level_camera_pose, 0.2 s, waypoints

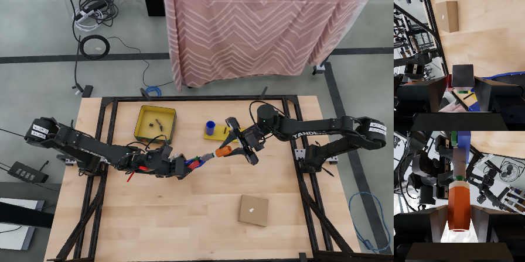R 98 788 299, -86 16 -48, 50 47 -73, 29. L -41 862 247, 85 53 4, -53 83 17, 40. Camera 1019, 0 90 43, 100 0 0
R524697325414516452550547427029 L490716312585553504447583517040

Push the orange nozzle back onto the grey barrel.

R521701325414516452549547427000 L490716312585553504448583517000
